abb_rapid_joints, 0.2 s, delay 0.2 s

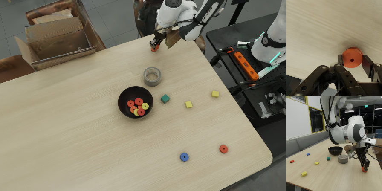R joints -11 32 -11 -125 -9 167 48, 545 -238 36, 10 -18 -98, 86 51 -1, 35. Camera 838 505 958, -12 -44 -89, -96 29 -1
MoveAbsJ [-11.3,32.4,-10.9,-125.1,-9.3,167.2,48.1], vmax, fine, tool0;
g_MoveTo 35.4;

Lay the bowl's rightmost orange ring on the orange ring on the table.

MoveAbsJ [-12.1,34.3,-10.2,-123.3,-8.8,168.2,48.0], vmax, fine, tool0;
g_MoveTo 0.3;
